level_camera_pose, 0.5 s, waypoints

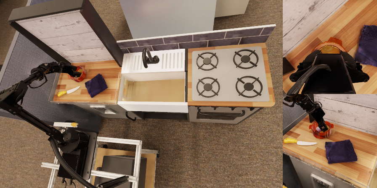R -553 658 416, 33 90 30, 66 0 -75, 44. Camera 700, -26 90 34, 96 28 0
R362665354533590530566500425044

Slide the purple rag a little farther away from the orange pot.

R362665354533590530566501425044
